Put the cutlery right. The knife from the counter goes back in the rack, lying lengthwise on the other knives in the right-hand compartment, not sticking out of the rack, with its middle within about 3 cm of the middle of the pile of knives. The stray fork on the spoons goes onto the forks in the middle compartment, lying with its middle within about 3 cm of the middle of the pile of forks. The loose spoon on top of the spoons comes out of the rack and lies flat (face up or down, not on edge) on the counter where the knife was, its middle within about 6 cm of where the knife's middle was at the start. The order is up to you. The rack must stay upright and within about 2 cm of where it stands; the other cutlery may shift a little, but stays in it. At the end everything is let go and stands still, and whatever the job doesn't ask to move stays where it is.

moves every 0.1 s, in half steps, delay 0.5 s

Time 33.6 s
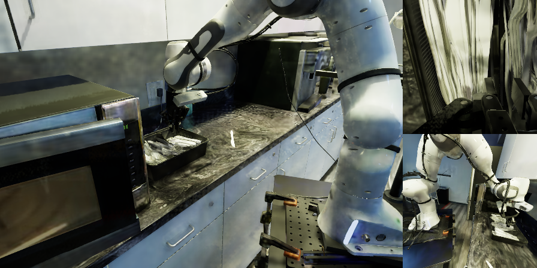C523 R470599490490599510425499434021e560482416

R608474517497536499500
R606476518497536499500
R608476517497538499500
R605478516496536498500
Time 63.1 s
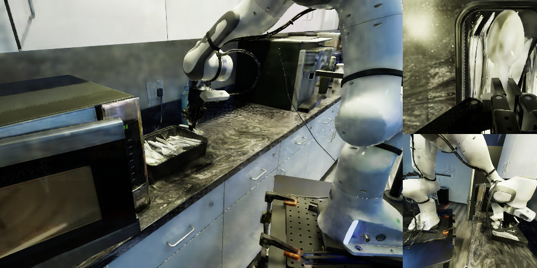C523 R488599490482598497434485426008e570477416

R577500544501498494492
R564498533
R566502537500498493492
R568506540500498493492
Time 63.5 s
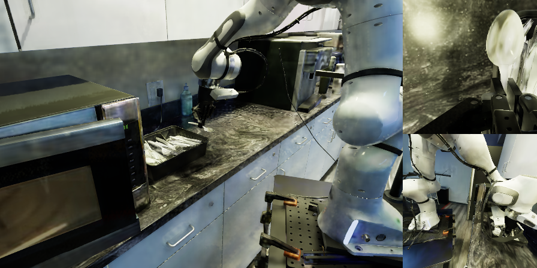C523 R498599497482598498434487426008e573476417

R577512546500498493492
R564512538500498493492
R566518541500498493492
R567524546500496493492
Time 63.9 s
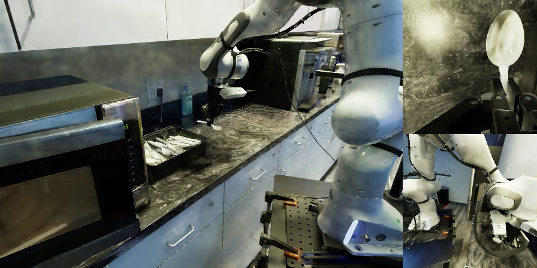C523 R507600504484599499433488426008e575476419

R572530554502496492492
R559526548502498492492
R555536553502498492492
R550544556502498492492
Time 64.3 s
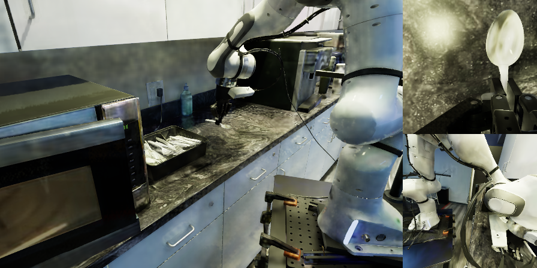C523 R517601510485599500433490427008e577476420

R549548559504496491492
R539558554502496492492
R527558547502496492492
R516554540501496494492
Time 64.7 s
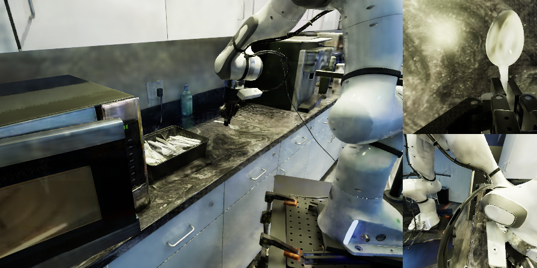C523 R527605514487599500432491427008e578477423

R511546536501496494492
R506532532501498494492
R502526529
R501522528
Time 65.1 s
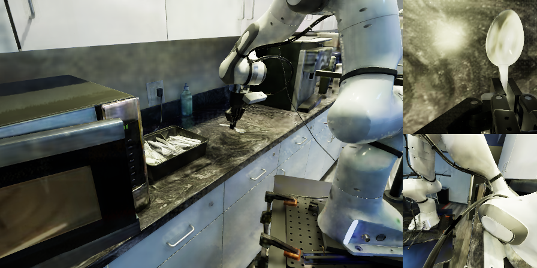C523 R534611519489599500432492427008e578480427

R503520527
R502520525
R503520524
R503520524
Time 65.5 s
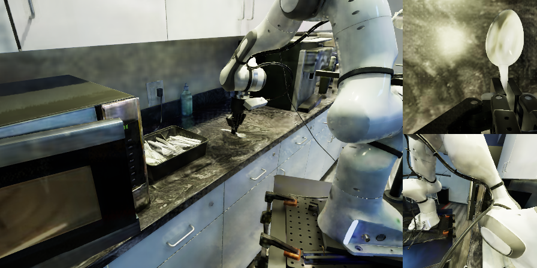C523 R536618521490599500432493427008e577483431

R502518525
R502514525
R501512523
R501508523503496498524
